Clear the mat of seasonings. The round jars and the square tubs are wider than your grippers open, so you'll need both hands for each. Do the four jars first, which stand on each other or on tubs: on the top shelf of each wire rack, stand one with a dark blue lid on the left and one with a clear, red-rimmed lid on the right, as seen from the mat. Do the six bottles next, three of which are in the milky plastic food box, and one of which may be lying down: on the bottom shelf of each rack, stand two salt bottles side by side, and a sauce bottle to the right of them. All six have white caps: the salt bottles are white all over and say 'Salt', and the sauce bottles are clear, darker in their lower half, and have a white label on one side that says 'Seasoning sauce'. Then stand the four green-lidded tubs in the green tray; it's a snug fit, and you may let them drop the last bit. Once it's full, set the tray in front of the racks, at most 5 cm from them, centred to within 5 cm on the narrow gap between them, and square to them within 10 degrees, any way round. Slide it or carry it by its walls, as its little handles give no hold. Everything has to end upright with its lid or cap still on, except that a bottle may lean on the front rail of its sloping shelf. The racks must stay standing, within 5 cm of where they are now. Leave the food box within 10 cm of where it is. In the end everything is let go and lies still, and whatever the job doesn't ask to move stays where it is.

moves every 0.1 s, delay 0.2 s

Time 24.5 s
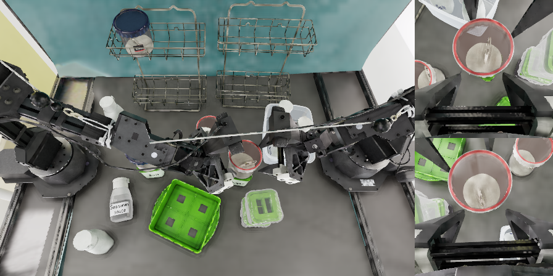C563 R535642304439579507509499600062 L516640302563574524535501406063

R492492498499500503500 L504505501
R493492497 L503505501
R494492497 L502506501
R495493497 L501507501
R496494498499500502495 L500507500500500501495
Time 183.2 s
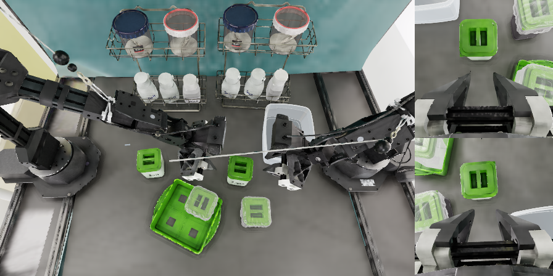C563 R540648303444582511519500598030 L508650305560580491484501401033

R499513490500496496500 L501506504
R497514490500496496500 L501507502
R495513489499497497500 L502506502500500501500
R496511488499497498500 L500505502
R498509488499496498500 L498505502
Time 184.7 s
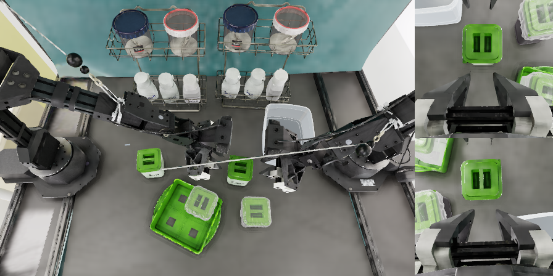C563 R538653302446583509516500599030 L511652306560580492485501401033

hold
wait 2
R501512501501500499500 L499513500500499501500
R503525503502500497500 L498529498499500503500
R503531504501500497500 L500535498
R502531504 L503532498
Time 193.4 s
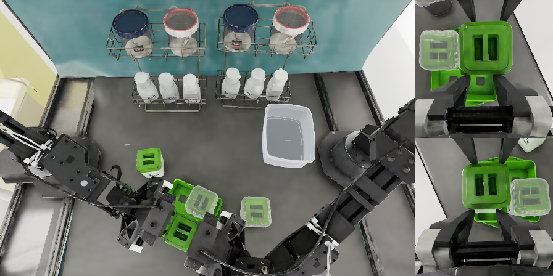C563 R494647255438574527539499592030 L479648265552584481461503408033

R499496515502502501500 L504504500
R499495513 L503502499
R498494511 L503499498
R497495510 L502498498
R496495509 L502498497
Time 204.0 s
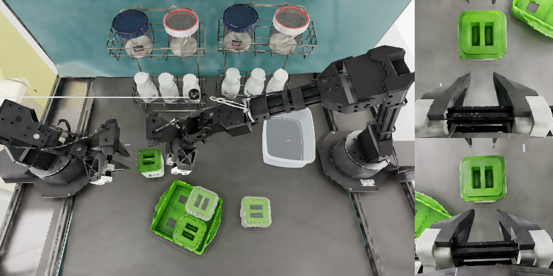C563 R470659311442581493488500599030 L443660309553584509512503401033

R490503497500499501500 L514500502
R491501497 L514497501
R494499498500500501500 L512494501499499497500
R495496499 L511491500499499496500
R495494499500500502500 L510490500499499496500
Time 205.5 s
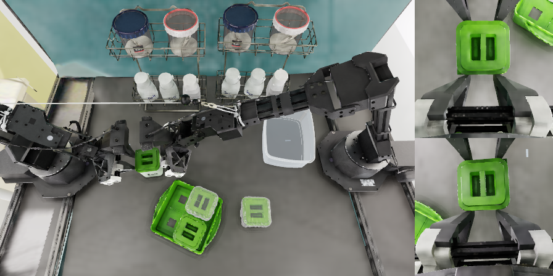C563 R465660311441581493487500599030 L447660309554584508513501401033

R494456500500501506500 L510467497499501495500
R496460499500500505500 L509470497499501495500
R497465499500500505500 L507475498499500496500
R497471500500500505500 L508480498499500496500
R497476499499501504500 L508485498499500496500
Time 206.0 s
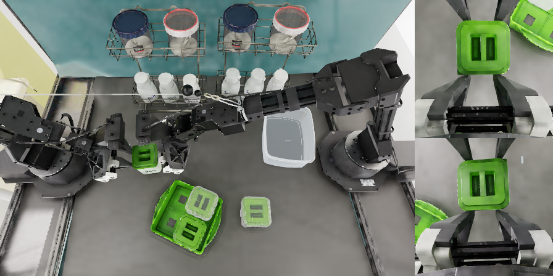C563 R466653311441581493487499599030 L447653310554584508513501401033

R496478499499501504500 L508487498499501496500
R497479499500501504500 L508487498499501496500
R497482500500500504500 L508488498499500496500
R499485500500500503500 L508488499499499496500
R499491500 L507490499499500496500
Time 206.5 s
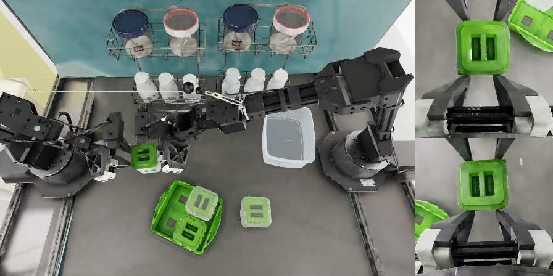C563 R466651310441581493487499599030 L448652309554584508512501401033

R500493501499501502500 L507490499500500496500
R500492500 L507490499500500496500
R500492500 L508490499500500496500
R500492500 L507490499500500496500
R500492501 L508490499499500496500
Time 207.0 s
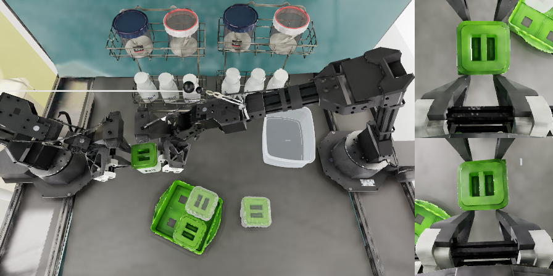C563 R466651310441581493487499599030 L448652309554584508513501401033

R500492501 L507490499499501496500
R499492501 L507490499499500496500
R500492500 L507490499499500496500
R499493501 L506492500499500497500
R499494501 L506492500500500497500
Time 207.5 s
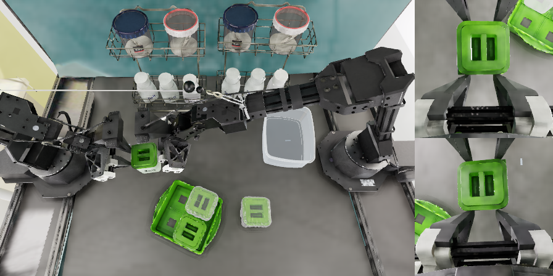C563 R466651310441581493487500599030 L448651309554584508512501401033

R499494501 L506492499500500497500
R499494501 L506492500500500497500
R499493501 L506492499500500497500
R499494501 L506493500500500497500
R499493501 L506493499500501497500
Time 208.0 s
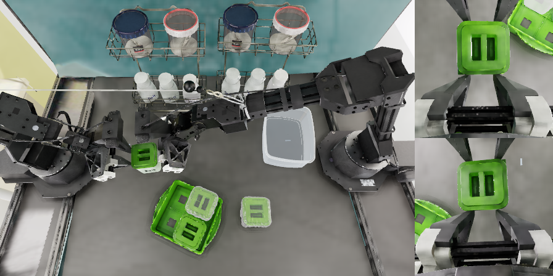C563 R466651310441581493487500599030 L448651309554584508513501401033

R499494501 L506493499499500497500
R498494501 L506493500500500497500
R499494501 L506493500499500497500
R499494501 L506492499499501497500
R499495501 L506493499499500497500
R499494501 L506493500500500497500
R499494501 L506493499500500497500
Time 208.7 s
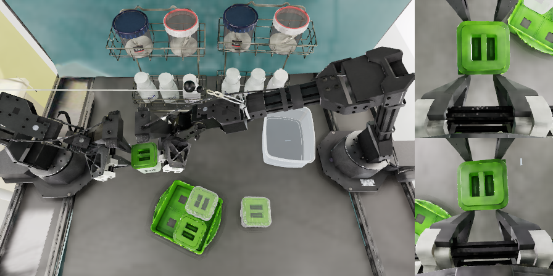C563 R466651310441581493487500599030 L448651309554584508512501401033

R500488499499501502500 L508489498499502496500
R500482497499503503500 L510486497498503496500
R505480490497507503500 L514483493497506495500
R508479484496509503500 L518480489496508495500
R512479478495512503500 L521479484495511495500
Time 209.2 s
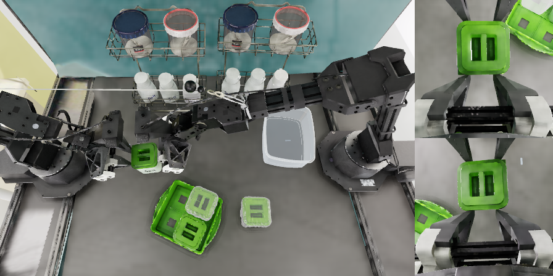C563 R467649309441581493490501599030 L448650308555584505510500400033

R513480474496514503500 L523478482495512495500
R514482472498515503500 L525479479495513495500
R515484474499515502500 L525480478496514495500
R513483477500515502500 L526481478497514495500
R511482478501516503500 L526483477497514495500
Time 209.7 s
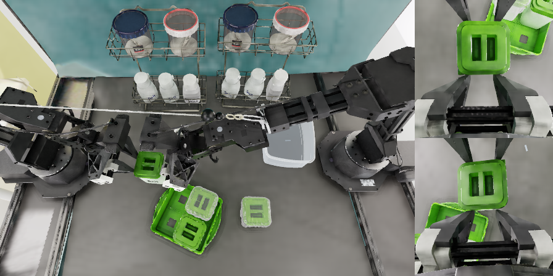C563 R473643297440580501512508599030 L455645301556582490488496401033

R509493481503514501500 L524486479497513495500
R508501485504513500500 L523487480497511495500
R505502492503510500500 L519490484497508496500
R503506498503508500500 L516493487497506496500
R503512503504506499500 L513498492497503497500
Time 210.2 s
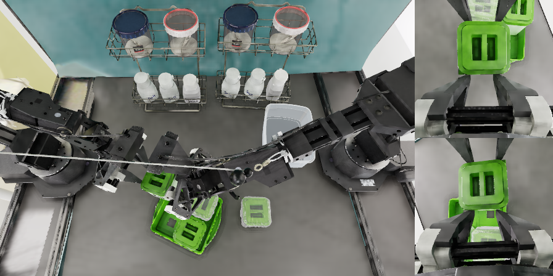C563 R480640284442580514535510593030 L464642292554581476464496407033

R503516508504504499500 L511502495497501498500
R503518511504502498500 L509502498498499498500
R502516513504502498500 L508499500498498498500
R502515514504502498500 L507500501498498498500
R501514514504501499500 L506501501
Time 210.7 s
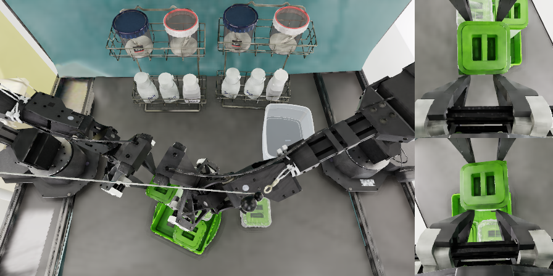C563 R482643281442580516539510591030 L466645290553580473460495408033

R501514514504501499500 L505503501
R502514514503501499500 L505504501
R501512514503501499500 L504504501
R501510515503502499500 L503503502
R500507515503502499500 L502501501
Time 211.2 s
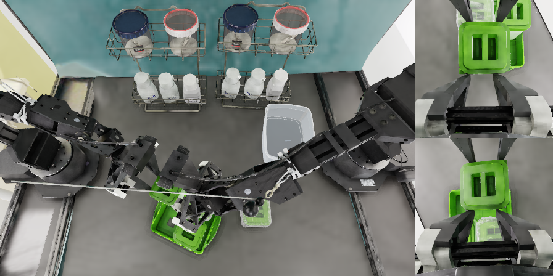C563 R484646280443580516539509592030 L468647289553580472460495409033

R499505514503502500500
R498505514503502500500
R498505515503502500500 L500498501
R498505514503501499500 L500498501
R498504513503501499500 L501498500
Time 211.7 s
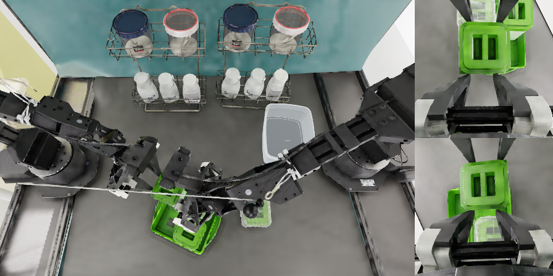C563 R484646281442580517539509592030 L468648290553580472460495408033

R499504513502502499500 L500498500
R499504512 L501497501
R499504513 L501497501
R499504512 L501497500
R498503512 L501497500
R498504512 L500498500
R498503511 L501497500
R498503511 L501497500
R498503511 L500497500
R498503511 L501497500
R498503512 L501498500
R502504512500503500500 L507499500498501500500
R507505511498504502500 L514500501497502500500
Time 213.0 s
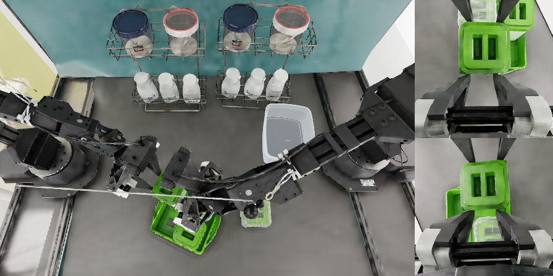C563 R484647281442580517539508592030 L468648290554580472461494408033

R506510513498504501500 L512505501497501500500
R504513512 L507507500497500500500
R502514513 L504508499498500500500
R500512513 L503508500
R499512514 L502507499
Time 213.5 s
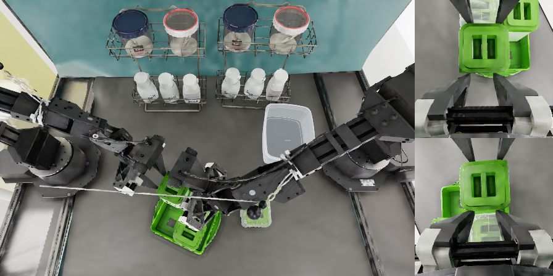C563 R487651282442580517540510591030 L471651291553579469459492409033

R499512515501503499500 L501506499
R498512515501503498500 L500506500
R498512515502503498500 L500505500
R498510515501503498500 L500504500
R498510515501503498500 L499503499
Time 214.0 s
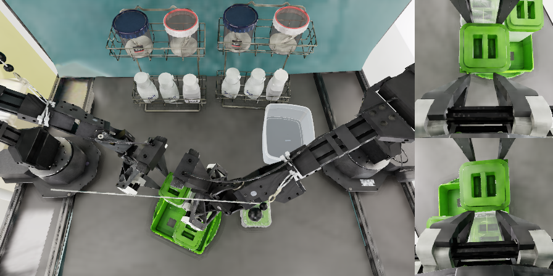C563 R487653282442580516540511591030 L472653291553579469459492409033

R496507514501503499500 L499503499
R495506512 L499503499
R495505512 L499503499
R495505512 L499502499
R495504511 L498503500
R495505511 L499502500
R495504511 L499502500
R495504511 L498503499
R494504512 L498503499
R495504511 L499502499
R495504511 L499502499
R494503511 L498503499
R494504512 L499502499
R495504512 L498502499
R495504511 L498502499
R495504511 L499502499
R498505511 L498502499
R501506512501502499500 L498503499
R502505509 L496503500499500502500
R502503509 L493503499
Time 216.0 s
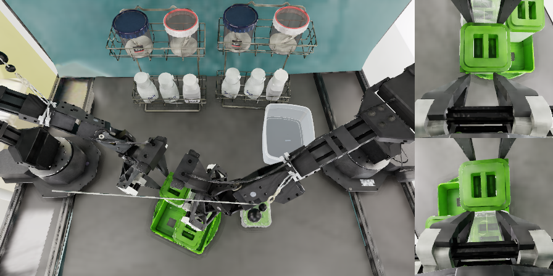C563 R488654282442580516540511591030 L472654292553579469459492409033

R503500506 L491503500
R506499504 L489502501500502502500
R511496500 L487499502
R516494496499501498500 L485497503501502503500
R523488492499499498500 L489489502501501502500
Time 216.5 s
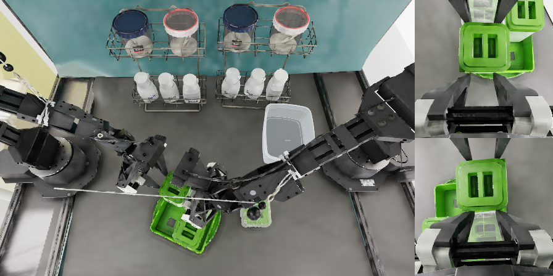C563 R488654284442579518541510591030 L471653292554579469460492409033

R528483489500497498500 L494482502
R537485486502493498500 L504486496501500501500
R544492484503490497500 L513491492501498501500
R542499485503490497500 L514497489
R541501485503491497500 L520498484502499500500
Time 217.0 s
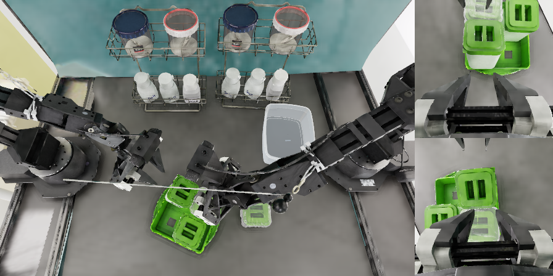C563 R499647283442580517539509592030 L471647293554579471463492407033

R544504486503491497500 L527498483502497500500
R546505485503491497500 L531497480502497500500
R547508485503492497500 L532498480503497500500
R548510486502493497500 L533498480503497500500
R549513487502494497500 L534499480503497500500
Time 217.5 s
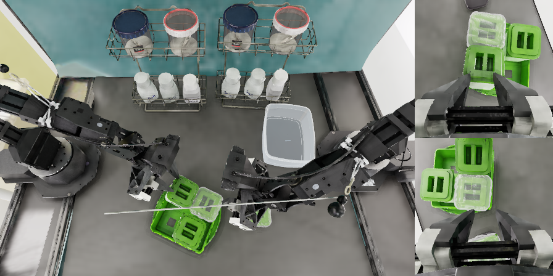C563 R515645280441580513528506596030 L483646287556580477471492405033

R535512491502495497500 L522499486503499500500
R534513491503496497500 L522500486503498500500
R539515492503496497500 L527500484503496500500
R547517489503495497500 L532501481503496500500
R535515492503496497500 L522500485503499500500
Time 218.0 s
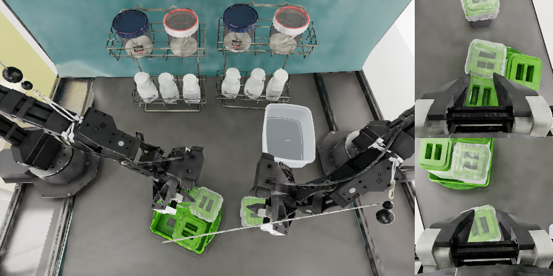C563 R530647278441580510523504597030 L497647281557580483479494402033

R535513493503494497500 L523501487504496501500
R536511493504492497500 L526500488504493501500
R539511492504491497500 L526500487505493501500
R529510493504493497500 L517499489504497501500
R520510497504493498500 L515500493504496501500
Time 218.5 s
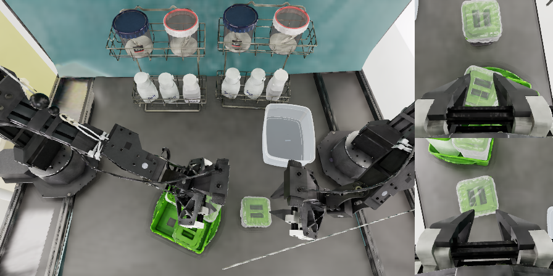C563 R542649275440580507516503599030 L508648277557581490489496401033

R514510498503493498500 L514502496503495501500
R512510498504492497500 L513502496503495501500
R511510498504493497500 L510500496503496501500
R510510498504495497500 L506498496503498501500
R507512498503497497500 L503499497
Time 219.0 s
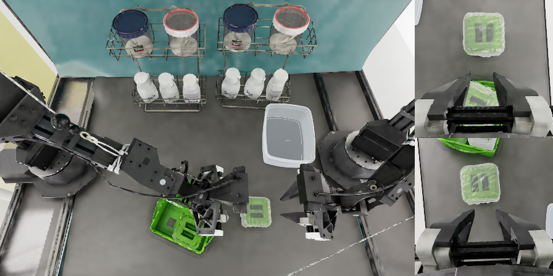C563 R547649274439579502506502600030 L516651275556583499499499400033

R504513498503498497500 L503499497
R502513498503498498500 L504500497
R500515499503498497500 L505500498
R499515499503499497500 L506499497
R501515501503500497500 L503497499
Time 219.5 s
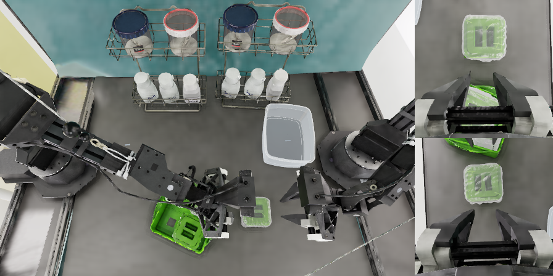C563 R547649273439579500503502600030 L518653275555584500499500400033

R503512500503499497500 L501495499
R504511500503500497500 L501494499
R505511501503500497500 L501494499
R505510501503500497500 L500494500
R505510500503500497500 L499495499
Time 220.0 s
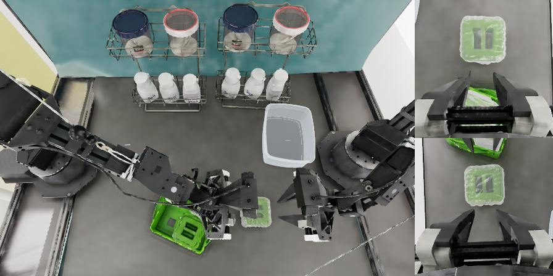C563 R546650272439579499502502600030 L519654274555583500499501400033

R504508500502500498500 L499495500
R503505500 L500495499
R503503499 L500495498
R503503500 L500496499
L500495499
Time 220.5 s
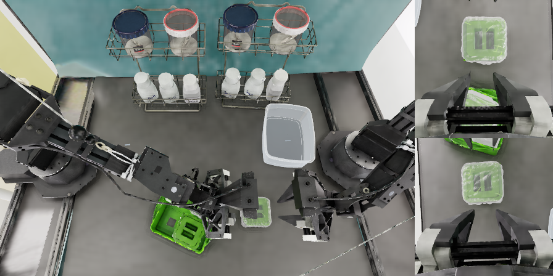C563 R546652273440580501503500600030 L519654275555584501499502400033

L500496499
hold
hold
hold
hold
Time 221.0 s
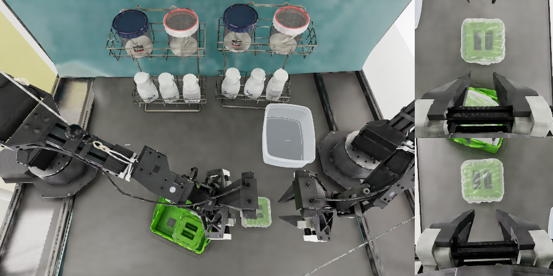C563 R547653273440580502502500600030 L519653274555583501499502400033

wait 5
R500511503501500499500 L500514502501500501500
R500523505503500498500 L499528503501499503500
R498527504 L500537503501500503500
R496526504 L500540504501500503500
R491517502500500500500 L505530503
R487508500 L508521503501499502500
R486502501 L511513502
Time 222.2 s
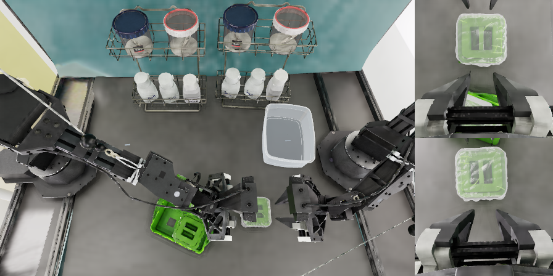C563 R546662273442581502501498600030 L520661274555583500498501400033

R486498500499501501500 L511509503
R487496500 L508508504500499501500
R488495500499501502500 L507506505
R490495501 L506506506500499500500
R490494501 L506504507
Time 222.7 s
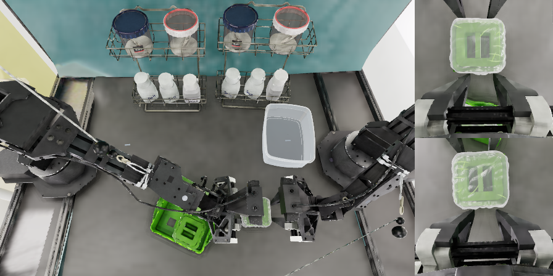C563 R543664274442581503502498600030 L523662272556583500499501400033

R492494501499502502500 L505502507500499500500
R493493500498502502500 L505500507499499499500
R493491500498502502500 L505494506
R492487499498501503500 L506488506499499498500
R492485500498502503500 L506487507
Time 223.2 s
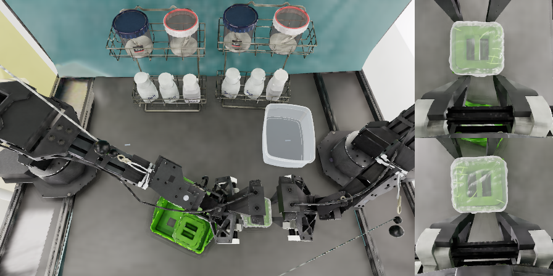C563 R542664274442581503503498600030 L524661272556583499499500400033

R492483500498501503500 L506484507
R491479500498501502500 L505482507
R492476500 L505479507
R491472500498502502500 L505476507
R491470500498502503500 L504474507
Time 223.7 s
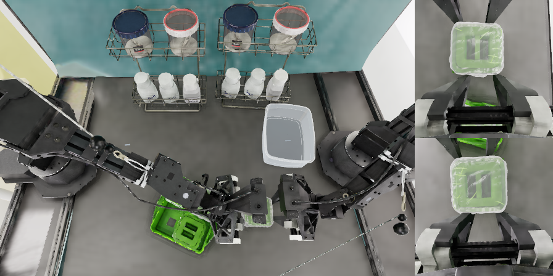C563 R543660274442581502502499600030 L524657272556583499499499400033

R493473499498502502500 L503477507
R494474498498501502500 L502480506500500499500
R494481498 L503487506
R494486498498501502500 L503492506
R494490498 L501497507500499500500
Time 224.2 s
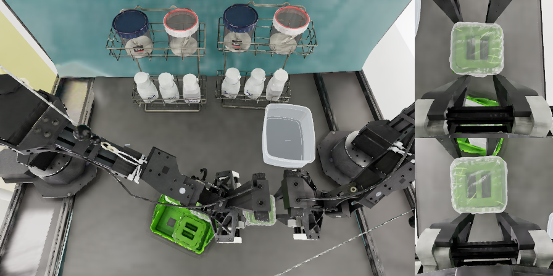C563 R542653274442581503503498600030 L524650272557582499498500400033

R494491498 L500501508
R495491498 L500501508
R495492498 L500500508
R495493498 L500501508
R496494499 L501501507
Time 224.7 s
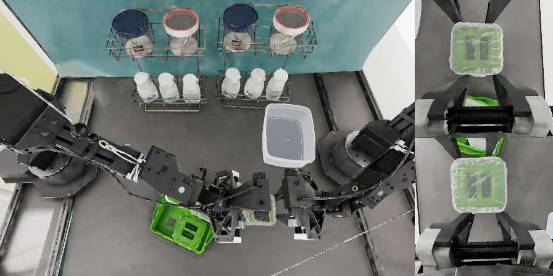C563 R542652274442581503504499600030 L524649272556583499498499400033

R496495500 L502501508
R497496500 L502501508
R497497500 L503501508
R497498500 L503501507
R497498500 L503501507
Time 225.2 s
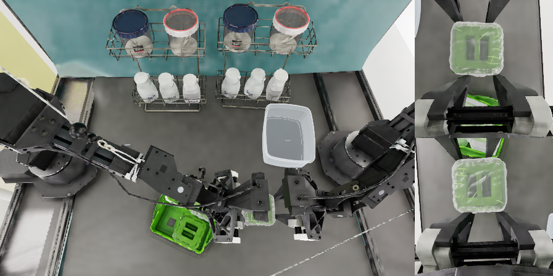C563 R542651274441581502504500600030 L523649272556583498498499400033

R497497500 L503501507
R497498500 L503501507
R497498500 L503500507
R498498500 L503501507
R498498500 L503501507
R498497499 L503501507
R498497500 L503501507
R497498500 L503501507
R497498500 L503501507
R497497499 L503501507
R498497500 L502501507
R498497500 L503501507
R496495498500502501500 L502496508501501500500
R494492497500504501500 L501491508501503499500
R489484494500508501500 L495485508501507499500
R484479492500512501500 L491481508500510499500
R477475491500514501500 L486478508499512499500
R472473492500514502500 L482478508499512500500
R467474493500513502500 L477480506499510500500
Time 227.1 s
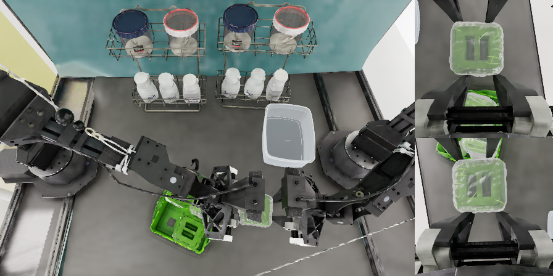C563 R537644271442581510517500599030 L519642272556582491483501401033

R463476494500512502500 L473481504499508500500
R459479496500509502500 L470487503499505500500
R457482498501506502500 L468489501499503500500
R470489502501504501500 L478494500
R469492503 L476497497
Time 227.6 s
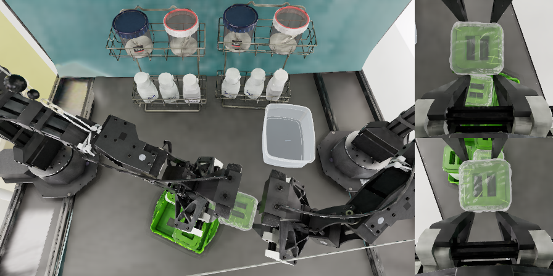C563 R523634266442580517531502595030 L506633273555582483470500404033

R463492502501501501500 L470499494501500501500
R470495504 L476500494
R468495504501499501500 L474501493501498501500
R462496504501498501500 L468503493500497501500
R468497505 L475503494
